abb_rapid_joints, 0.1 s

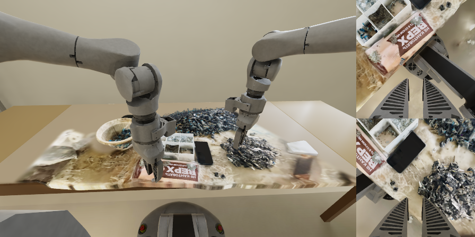R joints 27 -45 -118 -92 91 -77 13, 250 -250 149, 0 0 -100, 71 -71 0, 34. L joints -26 46 114 -124 -161 56 61, 84 108 158, 0 0 -100, -70 -71 0, 34. Base. Camera -230 25 598, 84 0 -55, 0 -100 0
T_ROB_R: MoveAbsJ [27.1,-45.0,-118.4,-92.2,91.2,-76.6,13.3], vmax, fine, tool0;
T_ROB_R: g_MoveTo 34.4;
T_ROB_L: MoveAbsJ [-25.5,45.7,114.2,-124.2,-161.0,56.5,60.9], vmax, fine, tool0;
T_ROB_L: g_MoveTo 34.2;
Set_base [0.0,0.0,0.0];

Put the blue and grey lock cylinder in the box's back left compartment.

T_ROB_R: g_MoveTo 35.2;
T_ROB_L: g_MoveTo 34.9;
Set_base [9.4,3.8,0.0];
